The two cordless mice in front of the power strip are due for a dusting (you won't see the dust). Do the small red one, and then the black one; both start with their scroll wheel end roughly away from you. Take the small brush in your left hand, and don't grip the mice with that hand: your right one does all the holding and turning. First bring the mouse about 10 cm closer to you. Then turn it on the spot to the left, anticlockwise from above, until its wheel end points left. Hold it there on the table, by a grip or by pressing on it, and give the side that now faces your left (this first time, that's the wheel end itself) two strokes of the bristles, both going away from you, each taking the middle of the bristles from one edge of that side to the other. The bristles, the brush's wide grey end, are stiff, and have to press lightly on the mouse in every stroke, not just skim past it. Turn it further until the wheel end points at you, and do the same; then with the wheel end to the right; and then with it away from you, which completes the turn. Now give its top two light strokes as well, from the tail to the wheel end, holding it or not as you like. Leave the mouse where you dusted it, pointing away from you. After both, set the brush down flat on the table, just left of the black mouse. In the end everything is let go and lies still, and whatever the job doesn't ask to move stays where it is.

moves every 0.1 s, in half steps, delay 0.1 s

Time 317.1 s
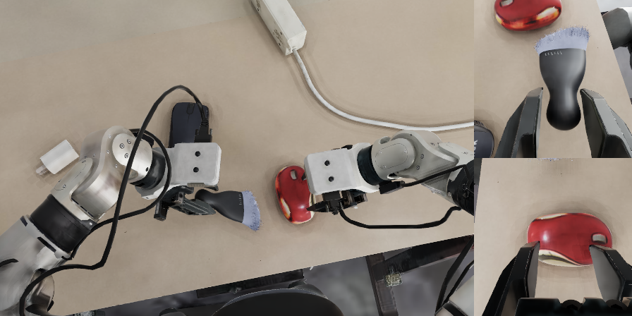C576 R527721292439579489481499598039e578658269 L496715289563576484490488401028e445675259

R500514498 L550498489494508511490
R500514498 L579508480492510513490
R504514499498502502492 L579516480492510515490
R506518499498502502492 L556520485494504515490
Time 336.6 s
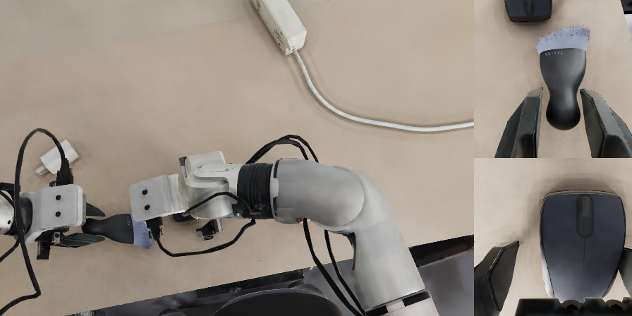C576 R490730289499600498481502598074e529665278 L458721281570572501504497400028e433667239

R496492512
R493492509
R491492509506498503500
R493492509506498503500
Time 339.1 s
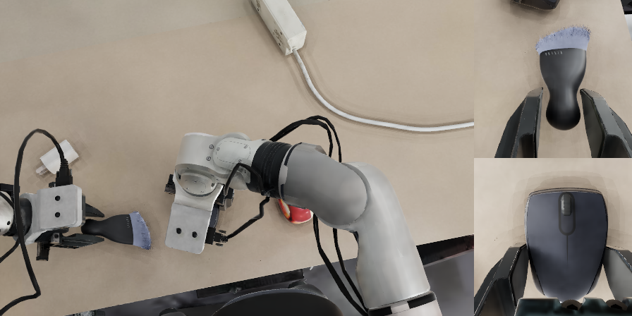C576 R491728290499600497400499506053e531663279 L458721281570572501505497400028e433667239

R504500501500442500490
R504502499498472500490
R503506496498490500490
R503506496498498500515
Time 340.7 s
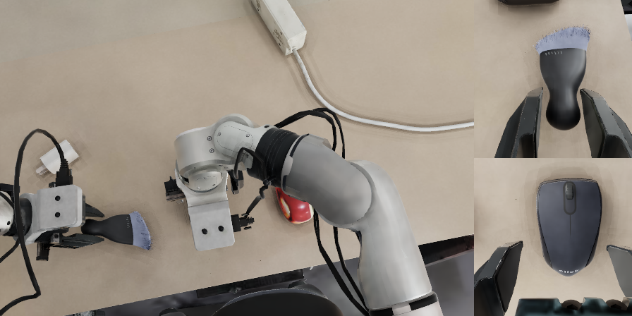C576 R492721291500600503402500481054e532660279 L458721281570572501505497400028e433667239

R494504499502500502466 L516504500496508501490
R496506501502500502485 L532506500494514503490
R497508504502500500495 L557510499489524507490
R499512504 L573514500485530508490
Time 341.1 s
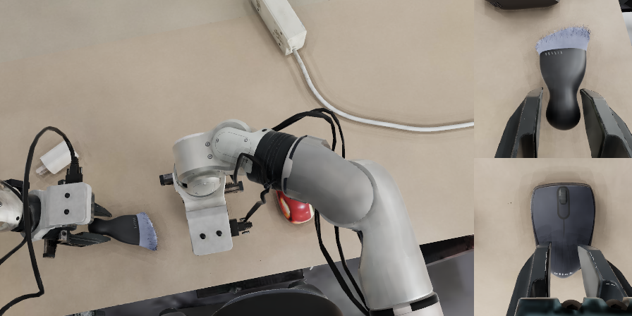C576 R491722291499600503402499481020e532659279 L462722281568573494498494400028e434668242

R499514504 L567514499485528508490
R499516504 L551512499489520509490
R502516502 L527506497493510505490
R502516500 L514500500498506502490
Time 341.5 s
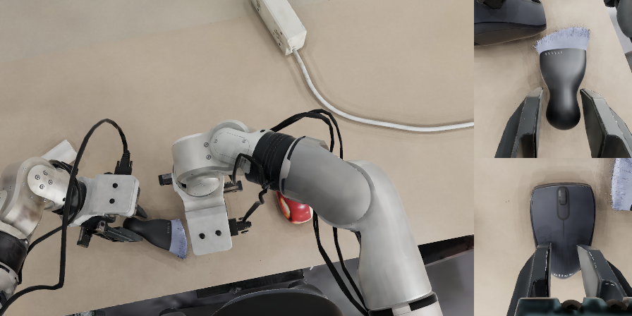C576 R491722291499600504402499481020e531660279 L472724281563575480485486402028e436670247

R504516501 L506498503
R504516499 L506496503
R504514499 L503496504
R502514498 L503496504
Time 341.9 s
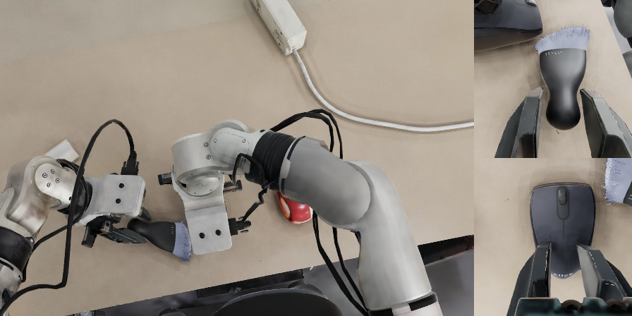C576 R491722291498600504402499480020e531660279 L473724281563574479485485402028e436670248

R502514498 L502496502
R504516499 L502498502
R504514499
R504514499
R504516499
R504514499
R504514499
R504516499 L507498511499500506490
R504514499 L513494520498498512490
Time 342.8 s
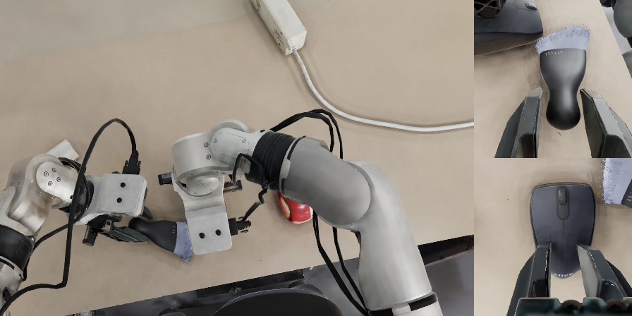C576 R491722291498600504402499481020e531660279 L473724282563575479483486402028e437670249

R504514499 L511498520499496510490
R504514499 L509502511497496506490
R504514499 L499504522500494502490
R504514499 L489502535502492502490
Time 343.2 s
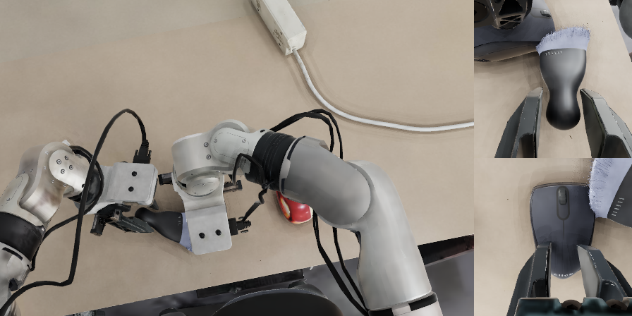C576 R491722291498600504402499481020e531660279 L475723284560577478484484403028e438670252

R504516499 L486500547506490501490
R502516498 L487498553508490499490
R503514496 L491496555508490499490
R503514496 L491494555508488499490
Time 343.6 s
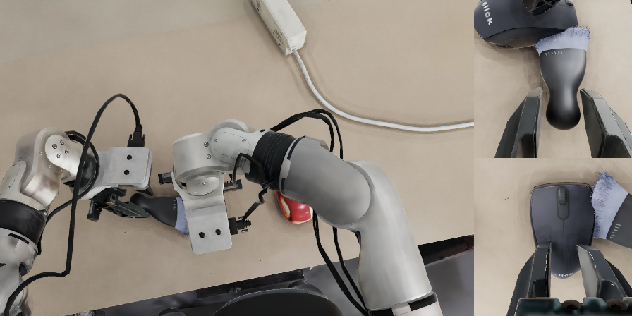C576 R491722292499600505402499481020e531660279 L472724292560578482490485402028e441672256

R503516496 L493494554508490499490
R503516496 L493494556508490499490
R503514494 L493494556508490499490
R503516492 L495492556510488499490
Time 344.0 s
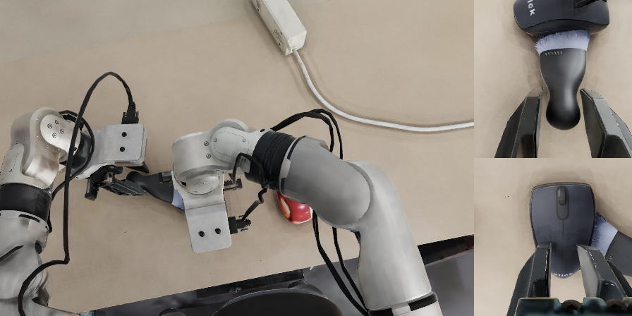C576 R491722292499600505402499481020e531660279 L471724300560579487495487401028e447674261

R503516492 L495492554508490499490
R503514494 L495494554508490501490
R503514494 L479488534506492501490
R501514492 L462478513506494501490
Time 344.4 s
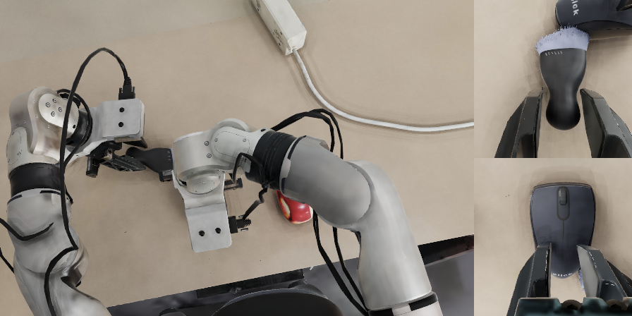C576 R491722292499600505402500482020e531660279 L470723308561579493500491400028e451674265

R501516492 L470476466500504500490
R501514492 L485480429494512499490
R501514492 L519494402486522496490
R501516490 L542506397487526494490
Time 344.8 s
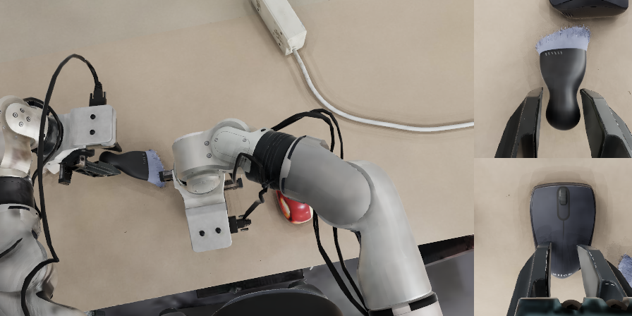C576 R491722292499600505402500482020e531660279 L464719299560580491497491400028e444671259

R501516490 L551520402489522494490
R501516490 L555532402488520496490e475484460
R501514492 L551526438490514497490e490488485
R501514492 L538514469492506497490
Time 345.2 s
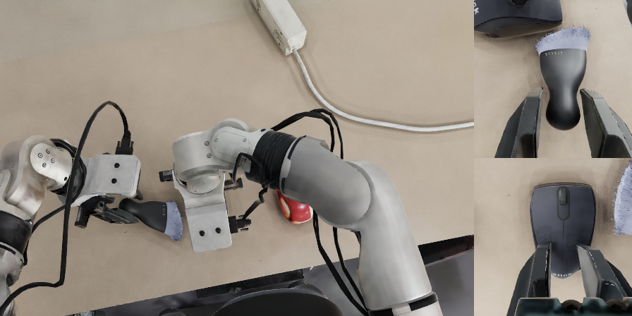C576 R491722292499600505402500482020e531660279 L472723284559578479485486402028e438668252

R501514492 L524504499
R501514492 L515500506498498498490
R501514492 L503500523502494500490
R501514492 L491500535502490500490
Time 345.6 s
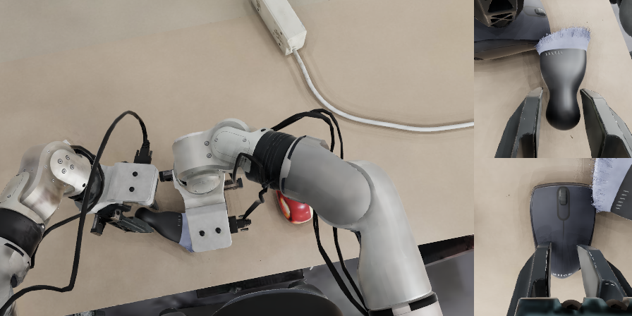C576 R491722292499600505402500482020e531660279 L475723285559578478484485402028e439668253

R501514492 L488498547504488501490
R501514492 L487496551506488499490
R501514492 L491494553506488499490
R501514492 L491492553506490497490
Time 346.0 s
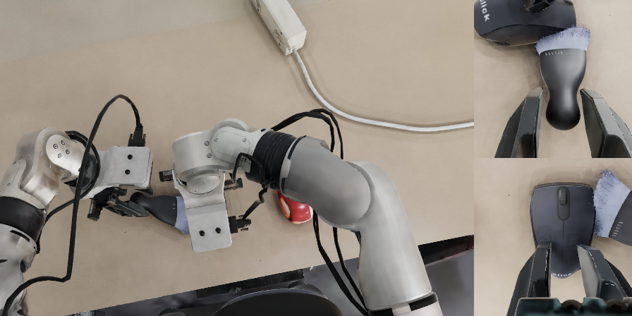C576 R491722292499600505402500482020e531660279 L472724292559579483490486402028e441670256

R501514492 L491492551506490497490
R501514492 L491492553508488497490
R501514492 L493492554508488499490
R501514492 L495492554508488499490
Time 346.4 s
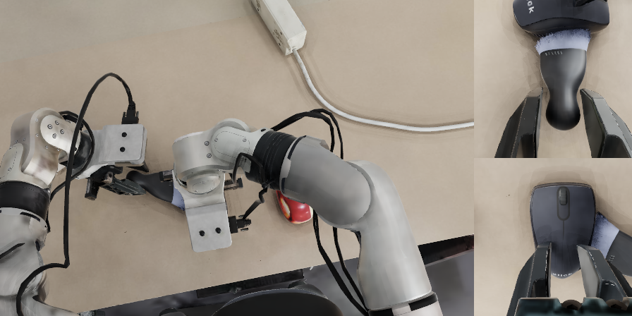C576 R491722292499600505402500482020e531660279 L471724300560579488495488401028e447672262

R501514492 L495494554506490499490
R501514492 L491494553506490499490
R501514492 L475486535506490501490
R501514492 L461476517506492501490
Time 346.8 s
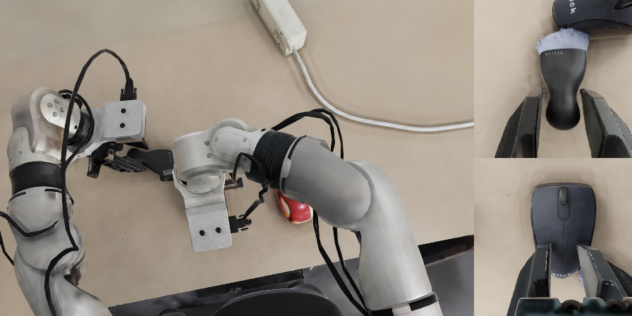C576 R492722293499600506402500482020e531660279 L470724308561579493500491400028e451674265

R496504497496496499500 L457472460505496495490
R496494503496492499500 L459476416504496488490
R496492503496494499540 L475494372500500484490
R497490504498498502540 L500512365503504480490
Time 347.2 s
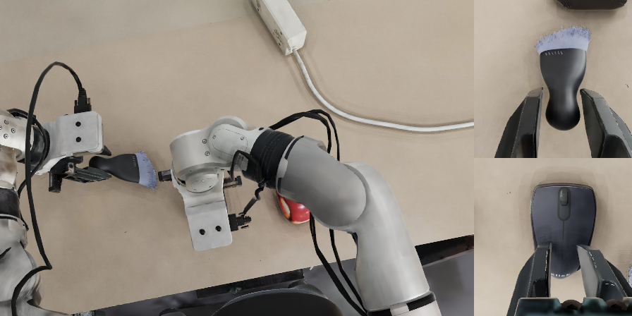C576 R491722293500600505402501478034e530660279 L459720296563578499506495400028e441669254

R496490499498500502539 L498510397504502482490
R496494497498500502521 L503506432506504483490
R496502497502500502508 L506502471504502488490
R496508497505500505500 L500500486
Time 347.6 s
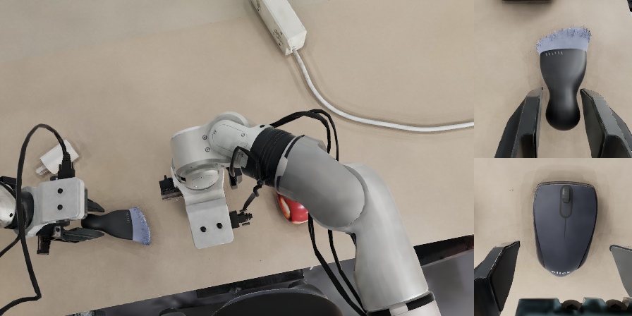C576 R491721293500600504402501478073e530661279 L457721282569573501505496400028e433666241

R499526496512500504500 L501500496
R502538498518500502500
R500538500516500502500
R500532502514500502500
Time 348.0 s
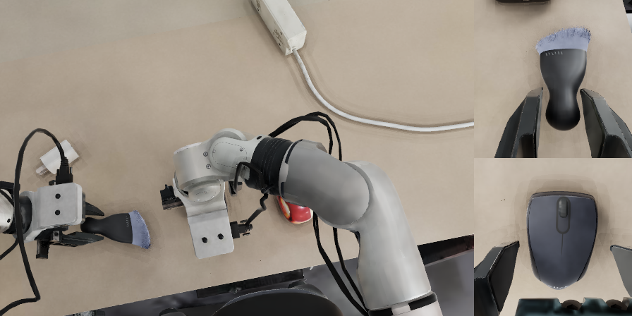C576 R491727291498599510402500478073e531661279 L457721282569572501504497400028e433666240

R499518504508500501500
R500508502
hold
hold
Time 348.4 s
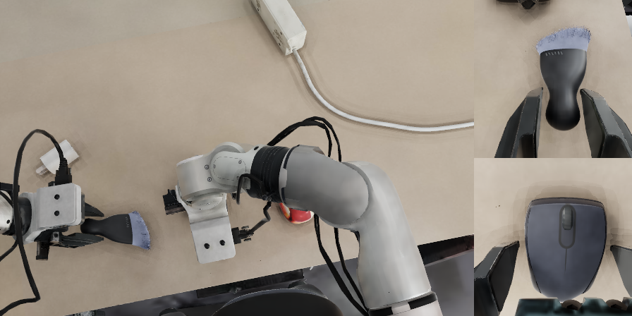C576 R491729292497599513402500478073e532662279 L457721281570572501505496400028e433666240

hold
R499502506502506502500
R500502512502510502500
R501500510502508500467
R499498506500506500467
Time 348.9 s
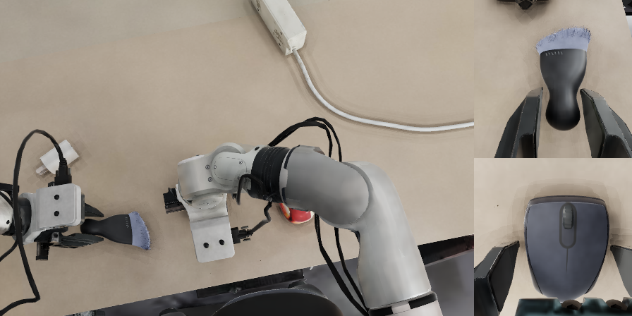C576 R491729293497599514402500481060e532662279 L457721281570572501505496400028e433666240

R499498504500504500480
R500498502500502500487
R498498502500502500487
R498498502500502500487
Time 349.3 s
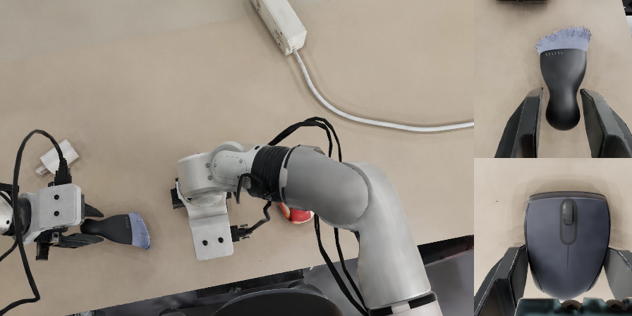C576 R491729293497599515402500482054e532662279 L457721281570572501505496400028e433666240

R500500502
R500500500
R498500498500486502490
R500498498500472500490
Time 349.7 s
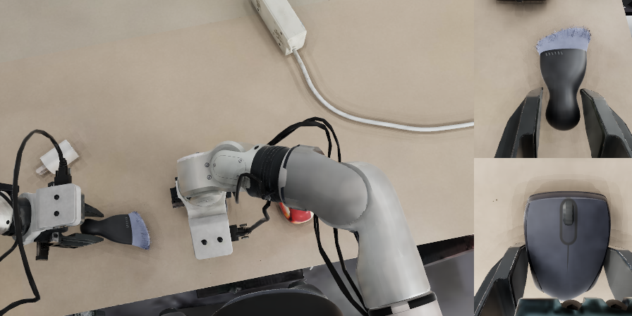C576 R491729293497599515402500482054e531662279 L457721281570572501505496400028e433666240

R502496500500442498490
R504496503502420498490
R506496501503396496490
R512496502505382495490
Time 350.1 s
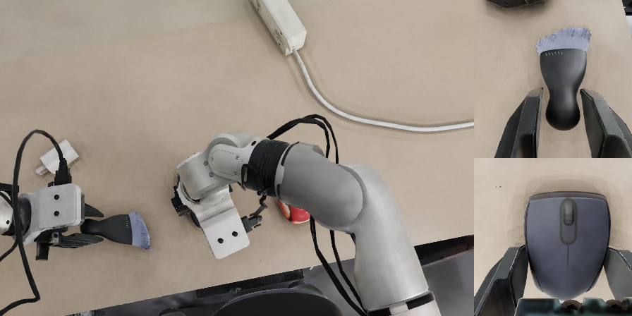C576 R490729292488599510418496442054e530661279 L457721281570572501505496400028e433666240

R518498502507376493490
R522498505507376493490
R518500504507384493490
R515500508509392495490
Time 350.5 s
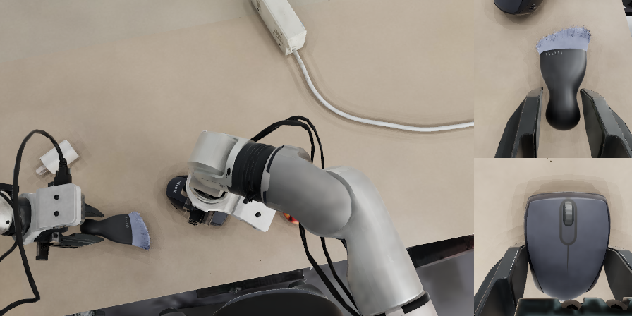C576 R492729290483599500478496403054e527659277 L457721281570572501505496400028e433666240

R511502510509418495490 L512502504498506502490
R509502507506440497490 L523504507496510503490
R507506509506468497490 L539506513491520507490
R507510509506484497490 L546510516488526511490
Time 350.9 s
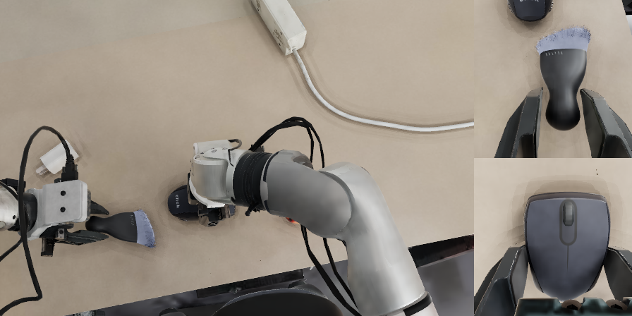C576 R493729290484599495517497401054e527657277 L461722283569572496500494400028e434667243

R507508511504494497490 L542510516488524511490
R507508509504496497490 L529508510490518511490
R507508507 L511504508493508507490
R507508507 L503502504497504504490
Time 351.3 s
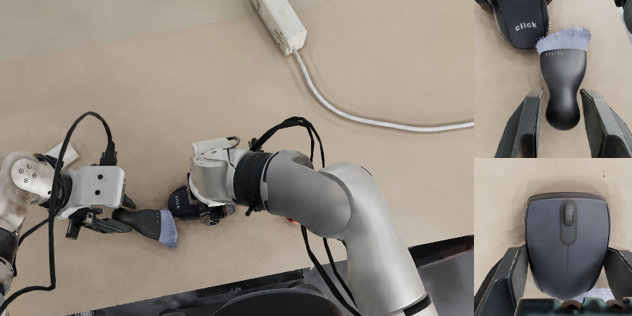C576 R493729291484599495518498402054e527657277 L468723284565574483488488401028e436669249

R507508507 L499500504
R507508505
R507508505
R507508505 L499498504
R507508505 L499498504
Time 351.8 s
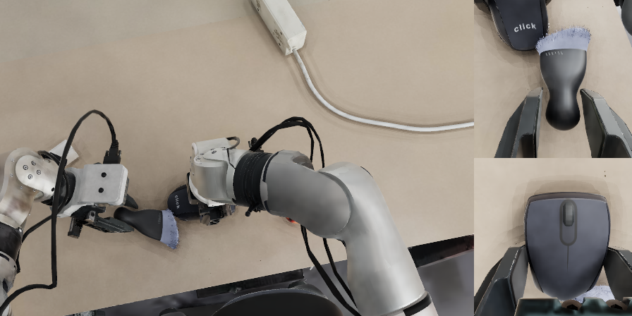C576 R492729291484599495518498402054e527657277 L468723284565574483488487402028e437669250

R507508505
R507508505
R507508505
R507508505
R507508505
R507508505
R507506505 L502500500
R507508505 L502498498500500502490
R507508505 L505498505
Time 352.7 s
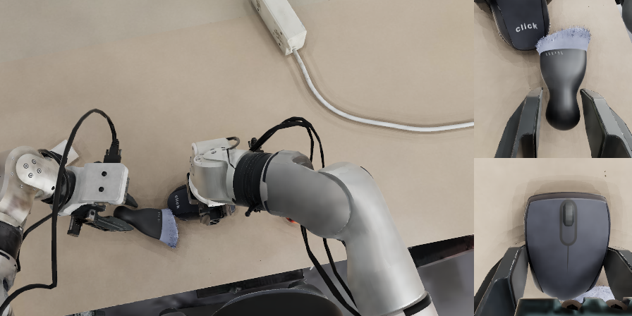C576 R492729291484599495519498402054e527657277 L468723285564575483488487402028e437669250

R507506505 L507500509500498502490
R507506505 L497502522500494502490
R507506505 L488500533502492500490
R507506505e491492495 L482500542504490501490
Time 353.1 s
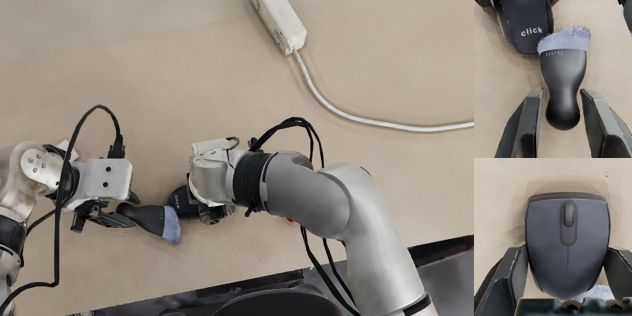C576 R493729291484599496519499402054e527656277 L468723287563575482489486402028e438670252

R508506503e491492495 L484496546506490499490
R508506501 L489494549506490499490
R506506501 L493494552508488499490
R506504499 L493494552508488499490
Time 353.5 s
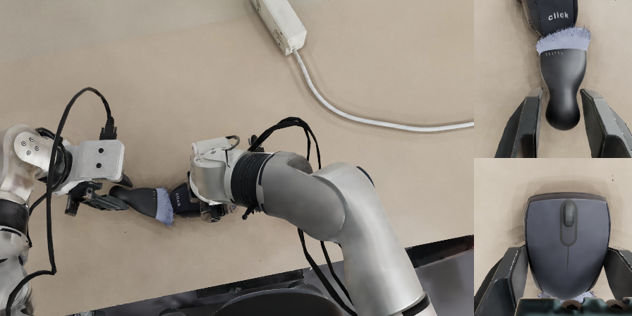C576 R493729292485599497520500402054e526656276 L465724294563576486494487401028e442672257

R504504499 L493492552508490497490
R504504499 L482484532506494497490
R504504499 L468476514504494499490
R504504499 L474476468500504500490
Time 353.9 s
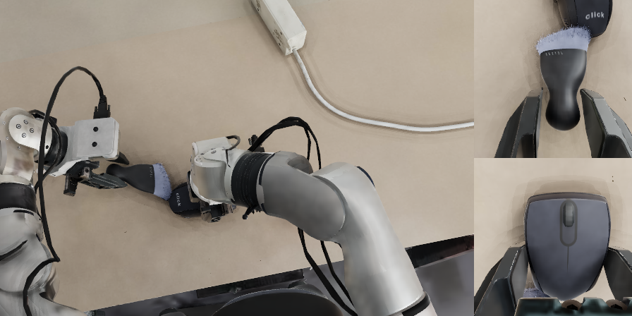C576 R493729292485599497520500402054e526656276 L463722300564576492498491400028e444673259

R504504499 L487480432496512499490
R502504498 L524506408492518497490
R502504498 L559532405489522494490
R502504498 L559528439491516495490e487486478
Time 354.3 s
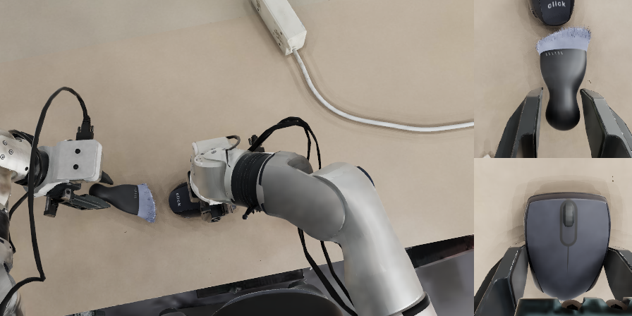C576 R493729292485599497520500402054e526656276 L463721288564576487492489401028e438669252

R502504498 L540514471494508497490e498488498
R502504498 L523506497
R502504498 L516506504
R502504498 L499502520500494500490
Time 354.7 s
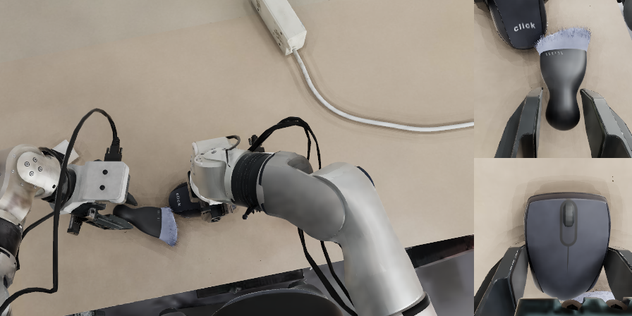C576 R493729292485599497520500402054e526656276 L469723285563575482487487402028e438668251

R502504498 L488500533502492500490
R502504498 L483498540504490501490
R502504498 L486496545506490499490
R502504498 L490494547506488499490
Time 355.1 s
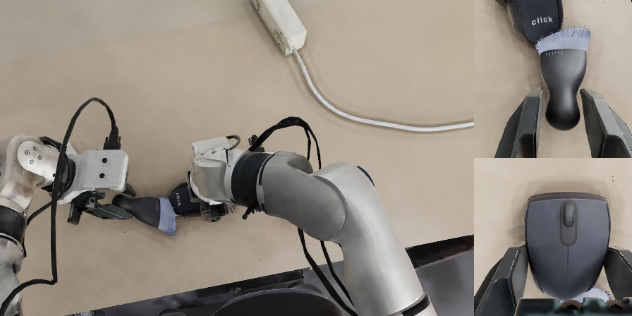C576 R493729292485599497520500402054e526656276 L466724291563576485491487401028e440670255

R502504498 L493494550506490497490
R502504498 L493492552506488497490
R502504498 L491492553508488497490
R502504498 L483482534506492497490
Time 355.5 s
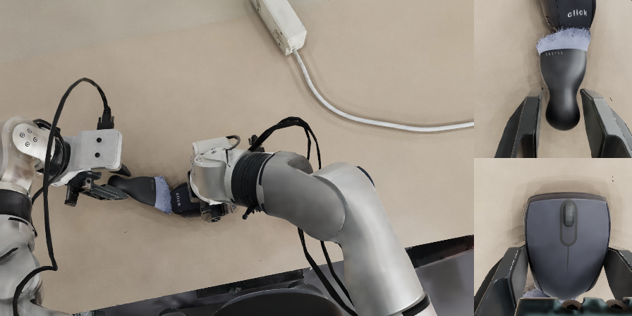C576 R493729292485599497520500402054e526656276 L465724298564576489497489401028e443672259

R502504498 L470476516504494499490
R502500498500506500521 L466474469504494497490
R502494498500512500521 L471476432507492495490
R500476498498528500514 L491492404503494490490
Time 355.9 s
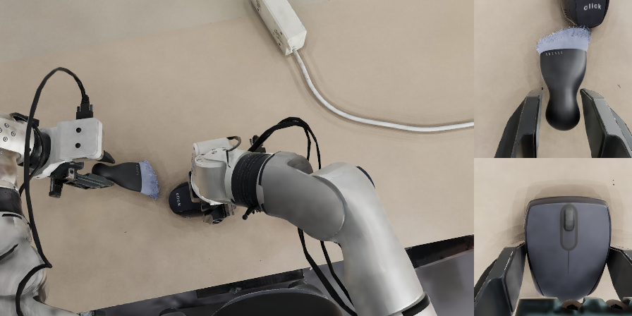C576 R493730292485599498517500401071e526655276 L456719296564577498504494400028e442670255

R500460500498542500500 L513512403502498486490
R496456501500546500500 L512514429504496488490
R496462503500544500500 L509510451503498490490
R494460503500566498500 L509506477503500492490
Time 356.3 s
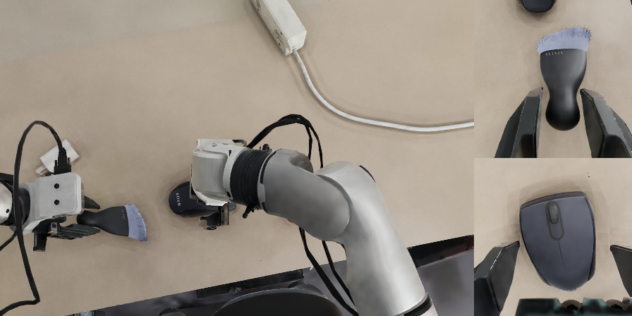C576 R494725291487599501493500400073e526653276 L457720282568574501506496400028e434665242

R492454503499590496500 L504504488
R490452499495614495500 L503502494
R489456494492626497500 L501502494
R487464492490634501500 L499502494
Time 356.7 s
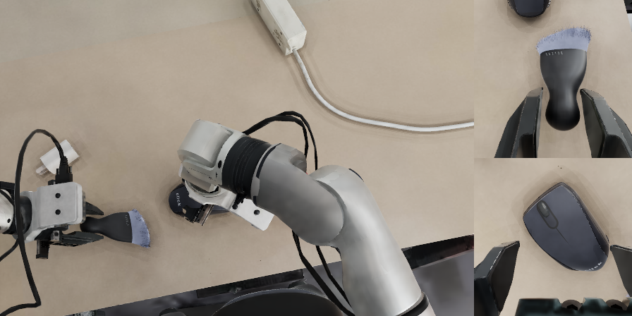C576 R494720292495600507437503423073e525653275 L457720281569573502506497400028e433665240

R485472494490638501500 L499502496
R488484496490642501500
R490494497490642503500
R492500501492642503500
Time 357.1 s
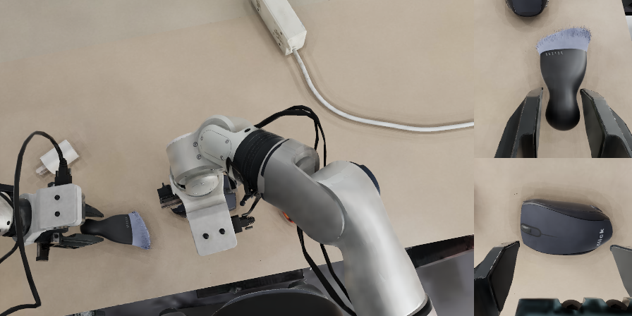C576 R491717290501600503400501493073e526650275 L457721281569572502506496400028e433665240

R494504503491640505500
R493504505493640505500e506498503
R492504503495640507500e506504503
R493502505497632508500
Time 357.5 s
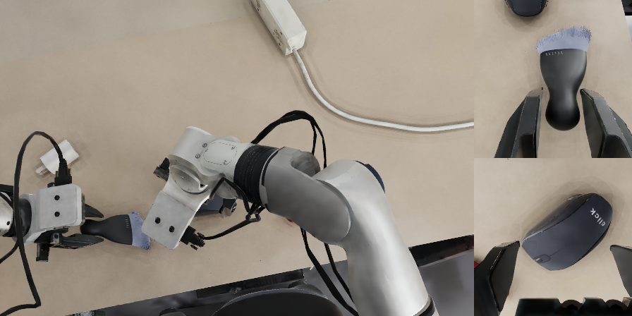C576 R489720291500600498427501569073e526649275 L457721281569572502506496400028e433665240

R496500503499622508500
R498498500499590506500
R500496500499562504500
R497492504502532502500
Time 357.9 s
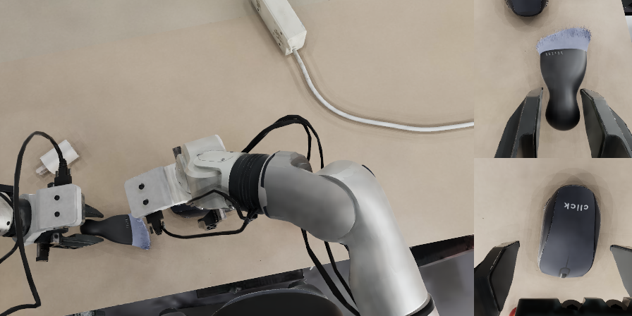C576 R489721291496600499477500597073e527651276 L457721281569572502506496400028e433665240

R497492504502516502500
R497490506502506502500
R495490505
R497492506
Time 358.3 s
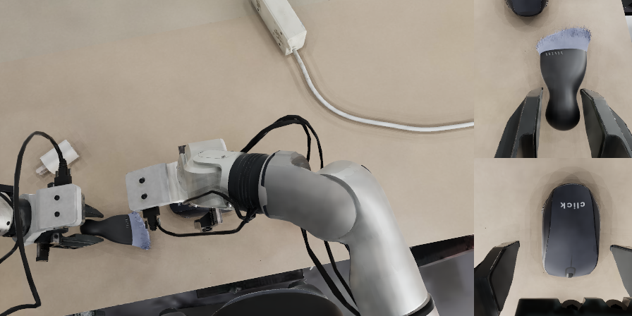C576 R490721291496600499482500598073e527651276 L457721281569572502506496400028e433665240

R497492508
R497492506
R497492504
R498494502
hold
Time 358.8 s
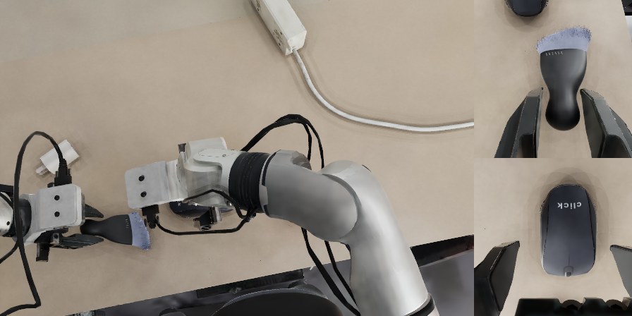C576 R489720291495600499483500599073e527651276 L457721281569572502507496400028e433665240

hold
hold
R499508504
R499514506500498500500
R501530506500496498500
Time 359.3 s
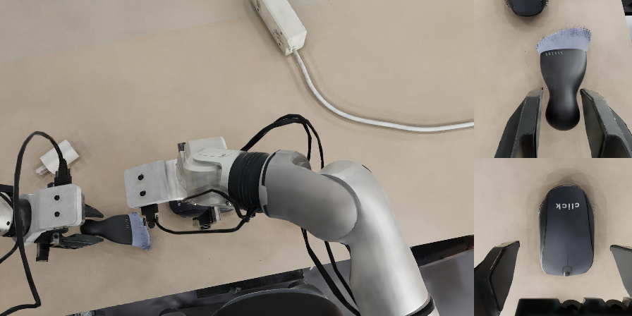C576 R489721292494600499484500599073e526652276 L457721281569572502507496400028e433665240

R503542504500494498500
R503544506502494498500
R503540506
R503526506502496498467
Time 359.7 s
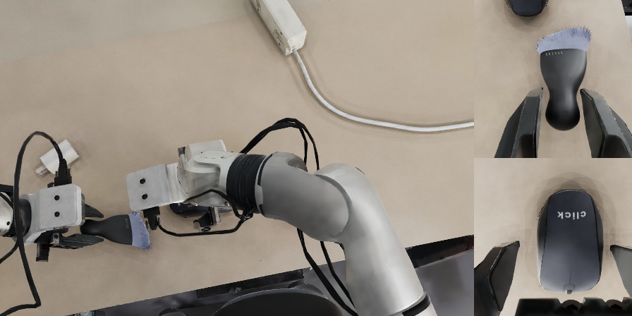C576 R489727292494600498482501598073e526655276 L457721281569572502507496400028e433665240

R503514504502498498467
R503506504502498498480
R504506501500498498488
R504506501500498498488
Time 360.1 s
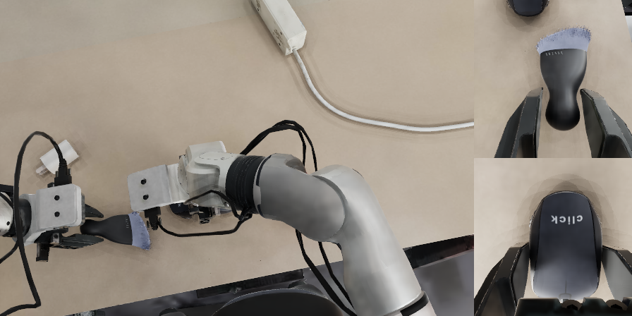C576 R489728292494600499482500598053e525657276 L457721281569572502507496400028e433665240

R504506501500498498488
R504506499
R504506499
R504504499500486498490
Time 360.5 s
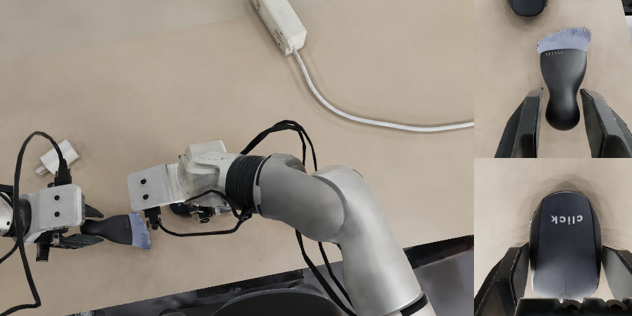C576 R488728292494600499481500598053e525657276 L457721281569572502507496400028e433665240

R504504499500472498490
R504502497500444498490
R506502497500422498490
R511500495501398496490
